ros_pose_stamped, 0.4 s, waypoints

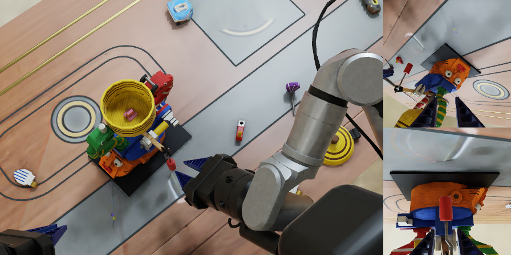R 383 10 123, 66 14 -74, -19 98 1, 26. L 427 278 185, 4 -62 -78, 68 59 -44, 22. Camera 142 183 1201, 26 -21 -94, -63 -78 0
right_pose: {position: {x: 0.3832, y: 0.0096, z: 0.1229}, orientation: {x: -0.086, y: 0.928, z: 0.041, w: 0.361}}
right_gripper: {position: 0.0257}
left_pose: {position: {x: 0.4272, y: 0.2779, z: 0.1846}, orientation: {x: 0.336, y: 0.882, z: -0.301, w: 0.139}}
left_gripper: {position: 0.0218}

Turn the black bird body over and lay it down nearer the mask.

right_pose: {position: {x: 0.3849, y: 0.0080, z: 0.1307}, orientation: {x: -0.077, y: 0.926, z: 0.055, w: 0.365}}
right_gripper: {position: 0.0245}
left_pose: {position: {x: 0.4271, y: 0.2781, z: 0.1846}, orientation: {x: 0.336, y: 0.881, z: -0.302, w: 0.140}}
left_gripper: {position: 0.0208}
